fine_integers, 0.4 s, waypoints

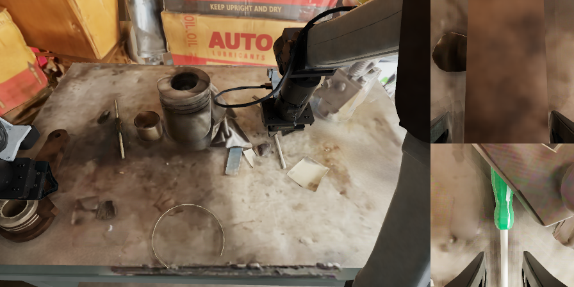R 400 -203 22, 21 1 -98, 3 -100 0, 29. L 261 302 30, 36 -2 -93, -3 -100 1, 75. Camera 1 -37 463, 64 -3 -77, -3 -100 1
40035,-20266,2237,-31188,-510,-3300,2911,26139,30170,2993,30689,-349,5769,7487

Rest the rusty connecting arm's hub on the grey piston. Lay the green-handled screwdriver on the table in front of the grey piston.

41114,-20491,1460,-31142,-513,-3790,2801,26697,30080,2935,30715,-357,6158,7426
